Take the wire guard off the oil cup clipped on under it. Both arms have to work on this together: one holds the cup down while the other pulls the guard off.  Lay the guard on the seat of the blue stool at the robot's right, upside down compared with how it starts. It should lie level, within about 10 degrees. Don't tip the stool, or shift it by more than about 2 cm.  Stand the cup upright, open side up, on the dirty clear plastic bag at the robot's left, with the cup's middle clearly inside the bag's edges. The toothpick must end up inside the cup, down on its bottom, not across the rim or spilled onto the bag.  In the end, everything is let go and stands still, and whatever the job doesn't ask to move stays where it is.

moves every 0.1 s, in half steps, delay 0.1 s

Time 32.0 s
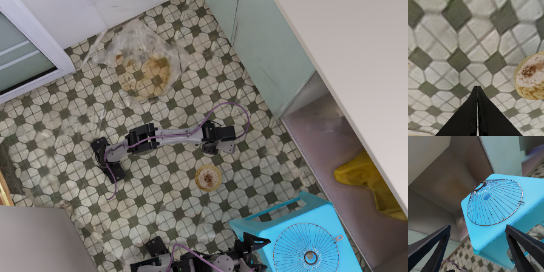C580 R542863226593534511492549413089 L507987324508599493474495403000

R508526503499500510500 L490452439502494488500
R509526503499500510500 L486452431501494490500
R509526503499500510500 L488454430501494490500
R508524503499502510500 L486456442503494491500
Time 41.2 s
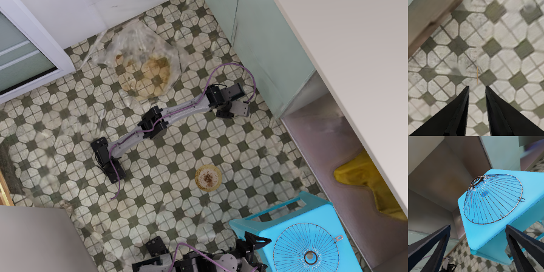C580 R543866226592539510490548413089 L526983361530595494476501403026

L502524505494502500500
L502524505494502500500
L503524503494502500500
L503524503494502500500
L502518501
L504510499
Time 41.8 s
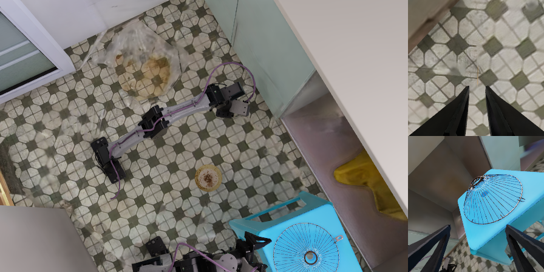C580 R543866226592539510490548413089 L526985362529595492476499403026

L504508499
L504508499
L504508501
L504508501
L504508501
L502510501
L502510501
L502510501
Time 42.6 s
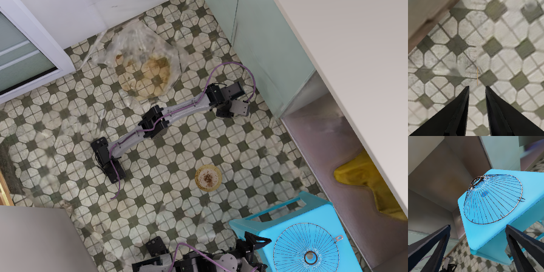C580 R543866226592539510490548413089 L526985361530595492476499403026

L502510501
L502510501
L502526501
L502542501498502499500
L501558498
L499566497497504501500
